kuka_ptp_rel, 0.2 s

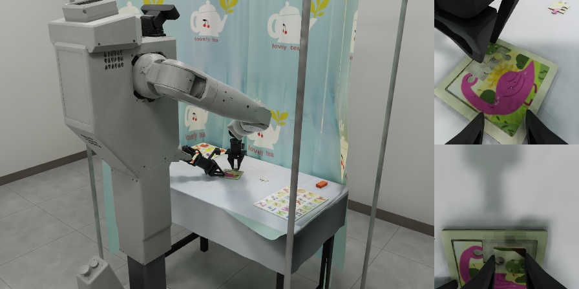R joints -63 -17 96 61 -123 -52 -45, 631 6 30, 3 1 -100, 36 -93 0, 28. L joints 11 32 -49 -90 32 19 -4, 551 36 17, 66 -49 -56, -61 -79 -2, 39. Torso joints -239. Base. Head 0 51. Camera -947 -1205 883, 72 61 -34, 65 -76 0

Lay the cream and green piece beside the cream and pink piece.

R: PTP_REL {A1 0.00, A2 -0.21, A3 0.00, A4 0.00, A5 0.00, A6 -0.07, A7 0.00}
R: GRIP(26.1)
L: PTP_REL {A1 0.04, A2 0.05, A3 -0.11, A4 0.00, A5 -0.35, A6 -0.10, A7 -0.23}
L: GRIP(39.5)
